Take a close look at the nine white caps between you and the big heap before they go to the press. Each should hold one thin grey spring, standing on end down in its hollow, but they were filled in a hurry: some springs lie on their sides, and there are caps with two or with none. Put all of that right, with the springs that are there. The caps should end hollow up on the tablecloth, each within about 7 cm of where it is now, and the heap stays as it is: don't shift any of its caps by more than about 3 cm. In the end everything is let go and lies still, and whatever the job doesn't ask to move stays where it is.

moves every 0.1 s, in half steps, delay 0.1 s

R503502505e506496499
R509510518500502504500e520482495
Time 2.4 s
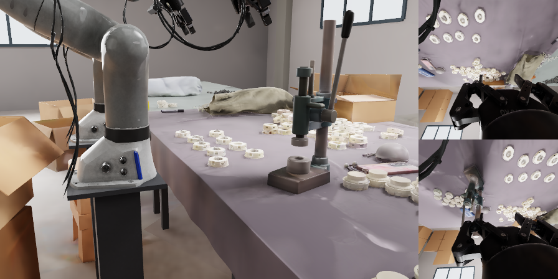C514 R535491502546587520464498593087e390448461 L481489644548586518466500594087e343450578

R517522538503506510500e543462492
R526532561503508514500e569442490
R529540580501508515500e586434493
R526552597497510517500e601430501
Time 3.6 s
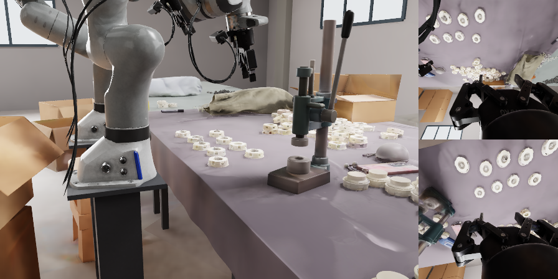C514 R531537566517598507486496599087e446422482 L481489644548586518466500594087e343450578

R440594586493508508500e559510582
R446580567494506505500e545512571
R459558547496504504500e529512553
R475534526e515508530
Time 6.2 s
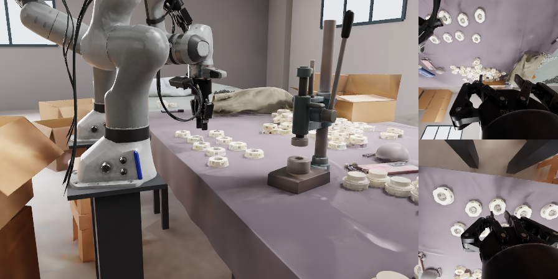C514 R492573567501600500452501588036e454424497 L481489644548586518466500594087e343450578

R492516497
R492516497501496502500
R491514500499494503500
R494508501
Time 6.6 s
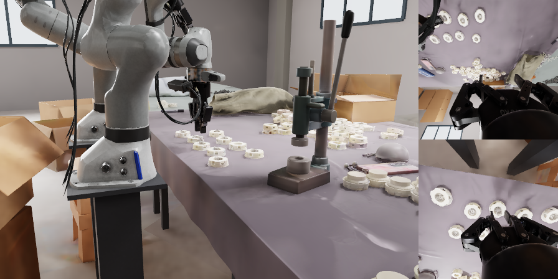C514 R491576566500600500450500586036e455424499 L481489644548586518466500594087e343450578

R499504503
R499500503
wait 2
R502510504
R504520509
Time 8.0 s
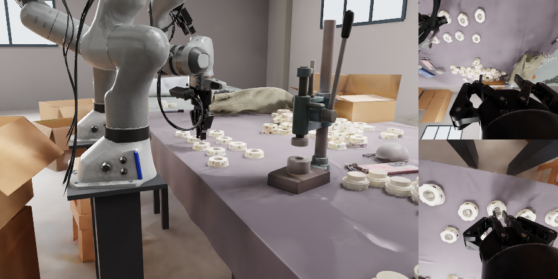C514 R492582569499600500449500586013e459426506 L481489644548586518466500594087e343450578

R504490500500500500487
R507480501500500500488
R532476497500500500488
R553480498500500500488
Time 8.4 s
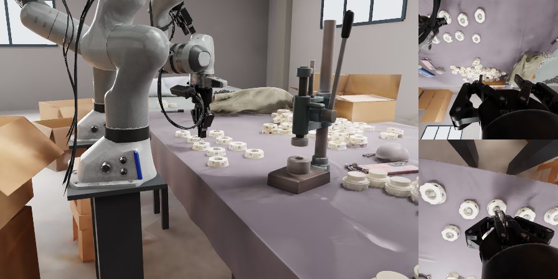C514 R494580569500600500449500586012e459426505 L481489644548586518466500594087e343450578

R572494497
R572500500
R552504501
R549500500
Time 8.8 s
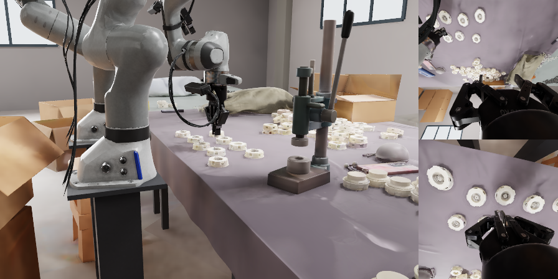C514 R509578568500600500449500586012e463427505 L481489644548586518466500594087e343450578

R547500501
R554502500
R533504499
R521506501
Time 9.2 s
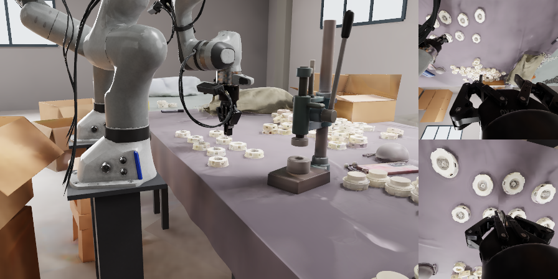C514 R518578568500600500449500586012e466428507 L481489644548586518466500594087e343450578

R518506500
R525510501
R521510501
R514506502
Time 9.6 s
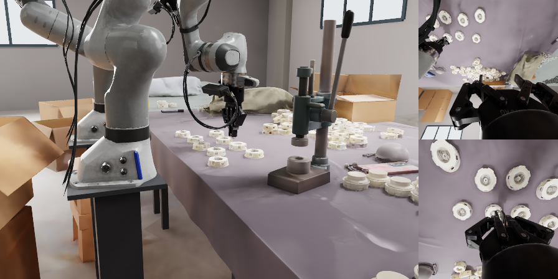C514 R521580568500600500449500586012e469430509 L481489644548586518466500594087e343450578

R514504502
R516504501
R516506501
R511506499
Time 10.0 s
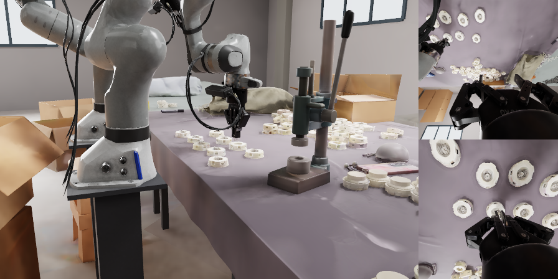C514 R524581568500600500449500586012e470431510 L481489644548586518466500594087e343450578

R506504499
hold
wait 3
R501506502
R501512502
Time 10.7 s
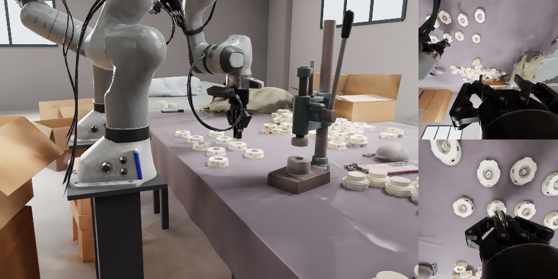C514 R525581568500600500449500586012e471431510 L481489644548586518466500594087e343450578

R501516502
R501514502
R501512502
R500512500
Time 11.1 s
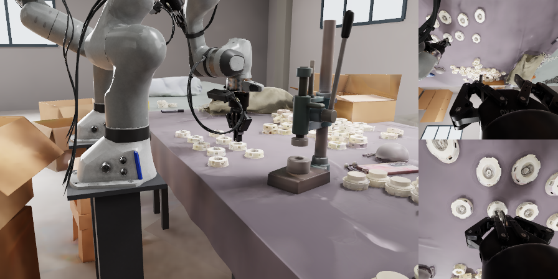C514 R525584568500600500449500586012e473432512 L481489644548586518466500594087e343450578

R500512500
R500512500
R501506502500500500524
R501502502500500500524
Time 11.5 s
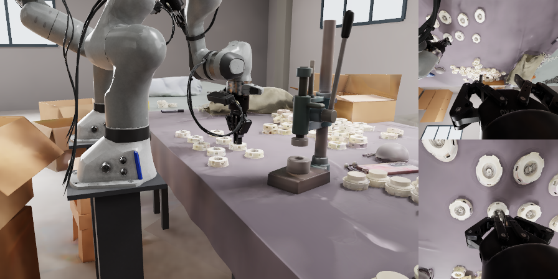C514 R525586568500600500449500586013e474433513 L481489644548586518466500594087e343450578

R498500501500500500523
R497502499498500501514
R497500499498500501505
hold
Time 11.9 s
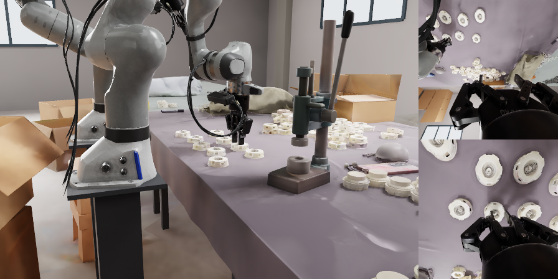C514 R525586568499600500449500586036e474433513 L481489644548586518466500594087e343450578

hold
hold
hold
R502488499500494500500
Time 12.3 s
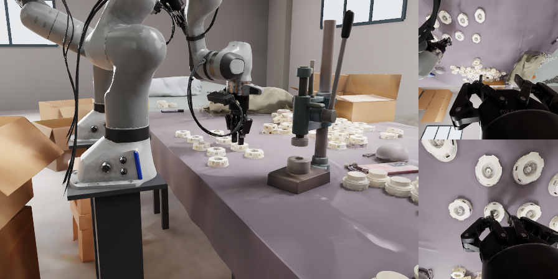C514 R525586569499600500449500586036e474433513 L481489644548586518466500594087e343450578

R502476499500488500500
R495460516500480500500
R485456532500474500500
R476472555500476500500
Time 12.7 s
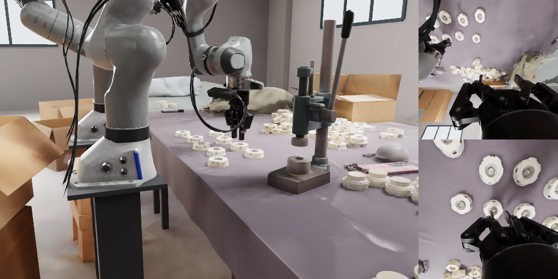C514 R524580572500600500438500578036e472432512 L481489644548586518466500594087e343450578

R475490562500482500500
R477500561500484500500
R479502560500484500500
R480498562500482500500
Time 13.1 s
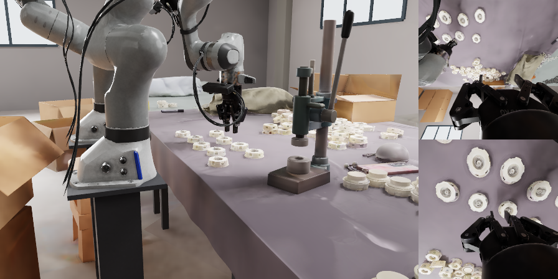C514 R519579585500600500428500569036e471433515 L481489644548586518466500594087e343450578

R477500565498482501500
R476502568498482501500
R478502567500480500500
R483500551501484502500
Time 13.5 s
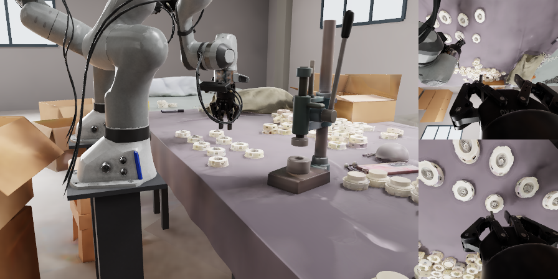C514 R514579599500600500419500558036e471436520 L481489644548586518466500594087e343450578

R482500549501484502500
R484500553500482500500
R480502555498484501500
R488502530498492501500
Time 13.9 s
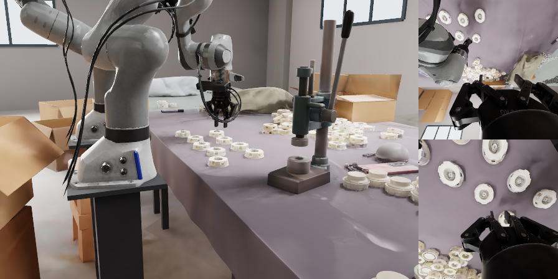C514 R510579608500600500413500549036e472439524 L481489644548586518466500594087e343450578

R497502521500492500500
R495506521500490500500
R491508527500492500500
R493506521500494500500
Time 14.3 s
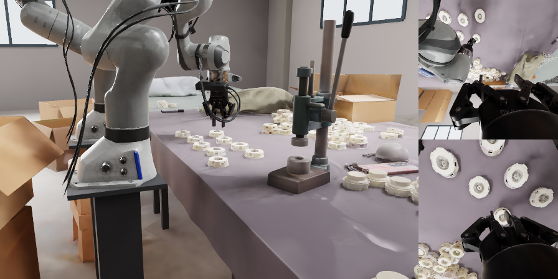C514 R508580614500600500410500543036e473441528 L481489644548586518466500594087e343450578

R496502515
R496502513500496500500
R496504515500494500500
R496504515501494502500
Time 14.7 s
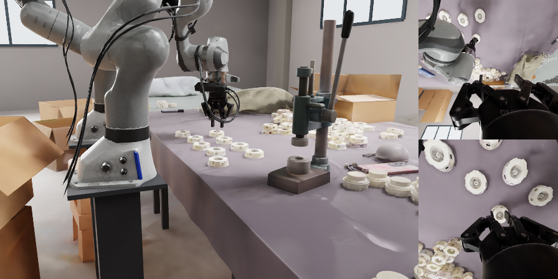C514 R507581617500600500408501540036e473443530 L481489644548586518466500594087e343450578

R496502513501496502500
R497502508
R497500504
hold
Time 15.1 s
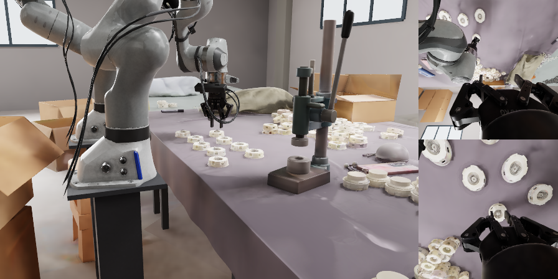C514 R507582619500600500408500539036e474444531 L481489644548586518466500594087e343450578

hold
R500506504
R498516510
R498522514
R499520516
R501514511
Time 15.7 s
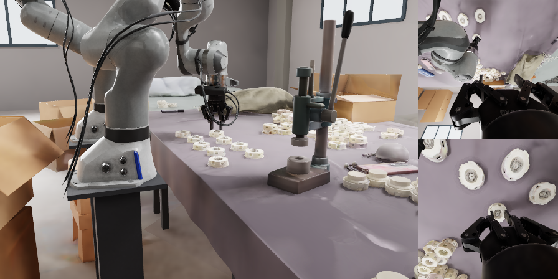C514 R506585621499600500408499539036e475446533 L481489644548586518466500594087e343450578

R503512505
R502510504
R501508502
R501506502499500498464
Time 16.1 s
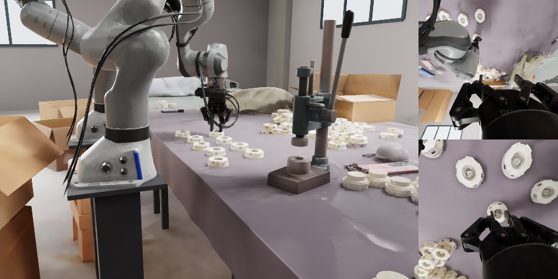C514 R507586621499600500408499539036e475448534 L481489644548586518466500594087e343450578

R500506500499500498464
R498506501500500500468
R496508500500500500477
R495502498496506506485
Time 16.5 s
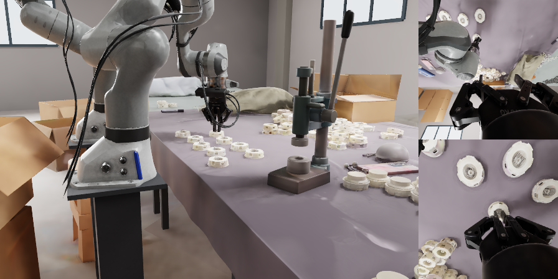C514 R507586622500600500408500539016e475448534 L481489644548586518466500594087e343450578

R496494500493514513485
R496492500488522521485
R502490504488528524490
R500494504488528526490
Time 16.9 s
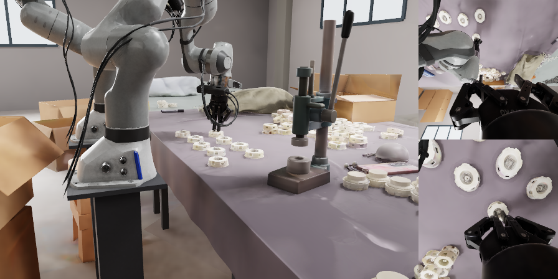C514 R507585621487599494415492553016e478450535 L481489644548586518466500594087e343450578

R500494504488528526490
R497494504488528526490
R499494503488528524490
R500496504488528524490
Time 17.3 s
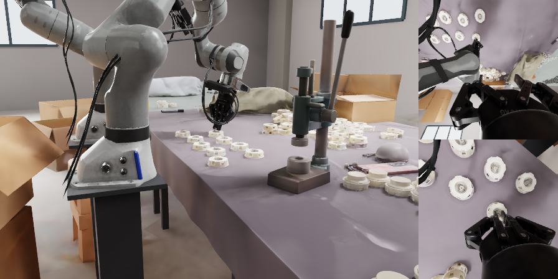C514 R507584621468594490431484570016e484456536 L481489644548586518466500594087e343450578

R498496505488528524490
R500496504488530526490
R499496503488530526490
R499498503488528524490
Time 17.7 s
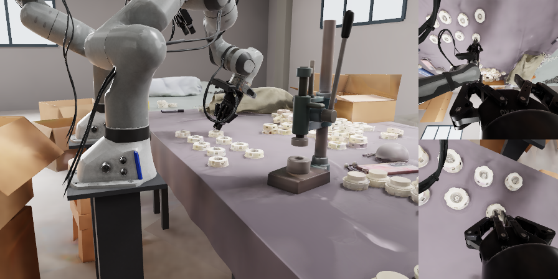C514 R506583621449586491451480585016e490463537 L481489644548586518466500594087e343450578

R500496504488528524490
R498496505488528524490
R502498504490528525490
R501500502489528523490
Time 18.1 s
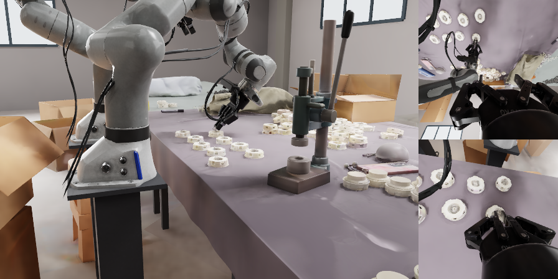C514 R506583621434575496473482595016e496470537 L481489644548586518466500594087e343450578

R499502503488530524490
R497500504488530524490
R500502504488528526490
R501502502488528526490
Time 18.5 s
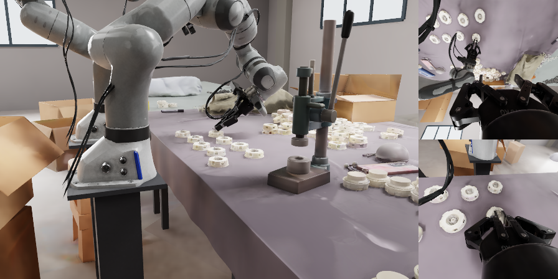C514 R506583621421562505497489599016e501476535 L481489644548586518466500594087e343450578

R499502503488528524490
R499502503489530523490
R497500504489530523490
R498500501494518514521
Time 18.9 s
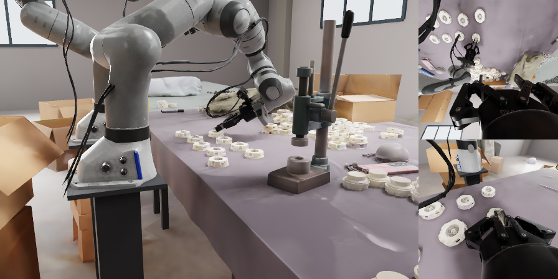C514 R506584621414548518520499598016e505480533 L481489644548586518466500594087e343450578

R498500501499504503521
R496498504499498498521
R499500503499500498511
R504502498
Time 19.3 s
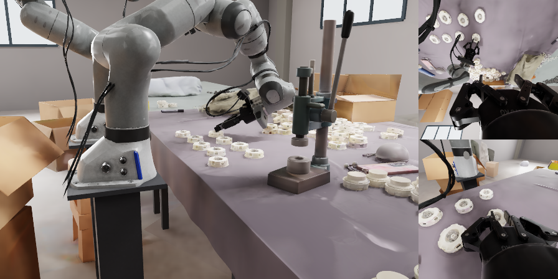C514 R506584622414547519522500598037e506480532 L481489644548586518466500594087e343450578

hold
hold
hold
hold
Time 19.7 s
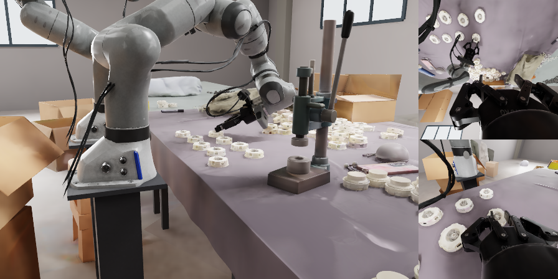C514 R506584622414547519522500598036e506479532 L481489644548586518466500594087e343450578

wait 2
R499488498495504494500
R499476498491508487500
R479468481487514478500
R460474464485516474500
